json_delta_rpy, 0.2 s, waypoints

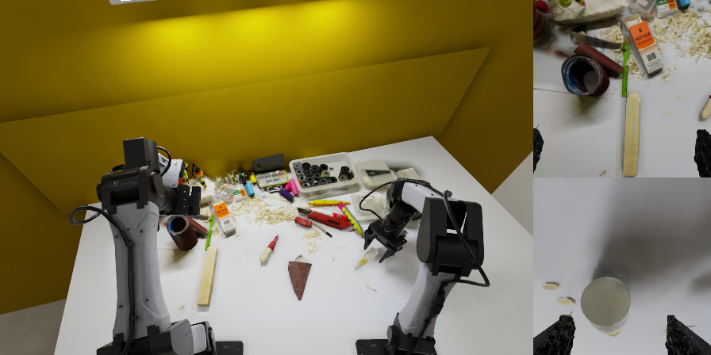R 270 -255 31, -29 31 -91, -80 -59 5, 58. L 275 295 307, 49 0 -87, -1 -100 0, 94. Camera -126 62 855, 66 2 -75, -1 -100 -3

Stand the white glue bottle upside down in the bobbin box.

{"right": {"position": {"x": 0.9, "y": 5.2, "z": -12.2}, "rotation": {"roll": -0.7, "pitch": -3.1, "yaw": -0.4}, "grip": 0.62}, "left": {"position": {"x": -0.1, "y": -0.1, "z": 0.1}}}
